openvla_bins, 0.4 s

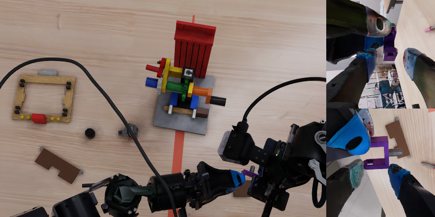R 162 125 728, -16 37 92, 40 -82 40, 28. L 127 124 733, 97 -10 20, -15 40 91, 29. Camera 909, 0 -33 -94

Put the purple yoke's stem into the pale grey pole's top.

128 128 128 128 128 128 0 131 129 129 128 128 129 0
